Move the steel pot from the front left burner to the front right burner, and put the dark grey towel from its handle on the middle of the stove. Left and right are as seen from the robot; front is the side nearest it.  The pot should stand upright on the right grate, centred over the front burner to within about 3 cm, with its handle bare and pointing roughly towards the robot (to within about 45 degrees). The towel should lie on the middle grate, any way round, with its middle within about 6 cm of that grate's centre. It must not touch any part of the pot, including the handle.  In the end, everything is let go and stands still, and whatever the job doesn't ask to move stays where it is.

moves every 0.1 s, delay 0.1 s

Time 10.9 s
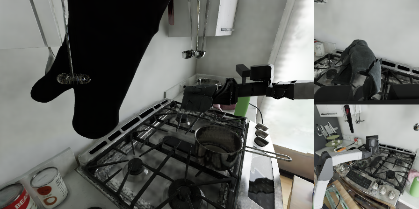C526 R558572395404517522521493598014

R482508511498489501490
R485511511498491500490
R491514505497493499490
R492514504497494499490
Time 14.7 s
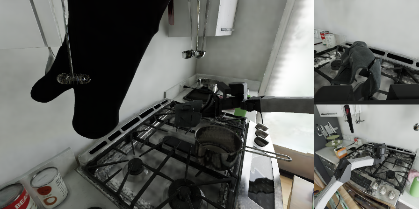C526 R548595403401515500500496600013

R498534500499497499490
R499526500
R499523500
R499524500
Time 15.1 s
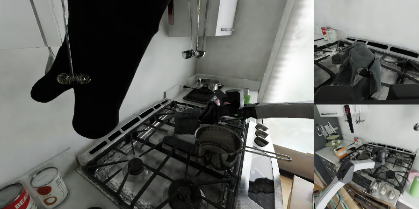C526 R547604403401516498498497600013

R499525499499498499490
R500527499498498498490
R500527499498498498490
R500524499
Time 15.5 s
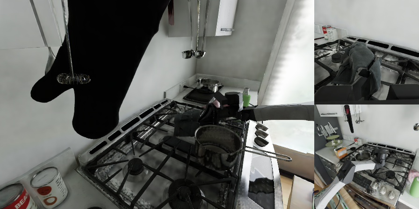C526 R547607403401515497496497600013

R500521500
R500516500
R500515500
R500515499
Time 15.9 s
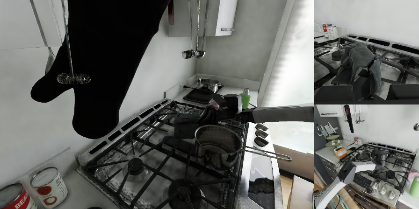C526 R547610403401515496496496600013

R501515499
R501515499
R501515499
R501515499
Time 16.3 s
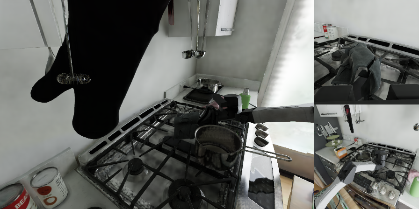C526 R547610403401515496496496600013

R501511499
R501506499
R501502500
hold
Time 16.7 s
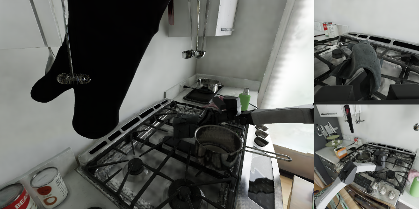C526 R547613403401516496495497600013

hold
hold
hold
R500500500500500500533
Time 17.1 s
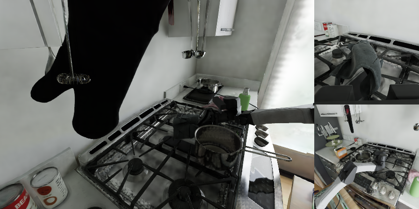C526 R547613403401516496495497600013

R500500500500500500533
R500501500500500500530
R500500500500500500508
hold
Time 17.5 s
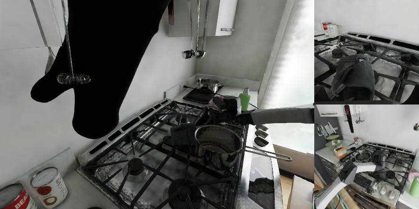C526 R547613403401516496495497600047

hold
hold
hold
hold
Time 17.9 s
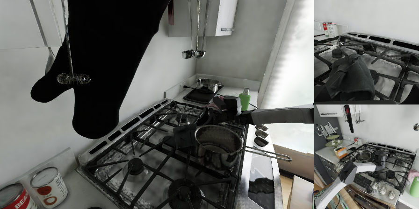C526 R547613403401516496495497600046

hold
hold
hold
hold
R514498500498500500523
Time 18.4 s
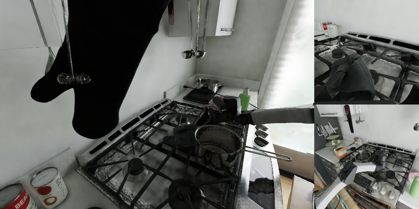C526 R547613403401516496495497600046

R529496500497501501523
R542490500496502502512
R534475503497503503500
R534471499491506505500
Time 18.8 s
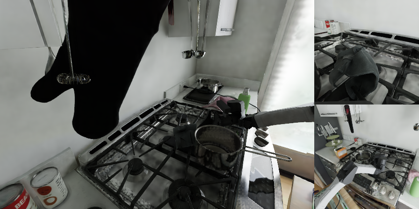C526 R554618401401516495495500600068

R531467490486508507500
R528462479482510509500
R527460478479511510500
R525458481480513512500
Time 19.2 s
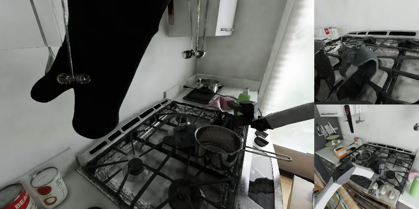C526 R566616397401514500502515599068

R525456483480514513500
R525454483480515513500
R525452484480515513500
R524452483481515514500
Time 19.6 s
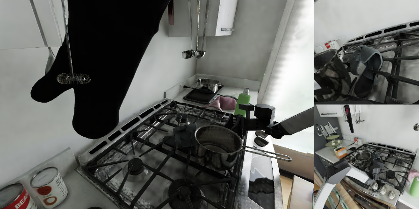C526 R574614389401509509512535593068

R523453483482515514500
R522453480482515514500
R521454478483515515500
R520454476483515515500
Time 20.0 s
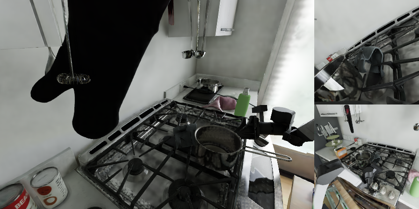C526 R583609379403507523522559577068

R519456474483515515500
R517458472482515515500
R515461468482514515500
R508465479488510512500
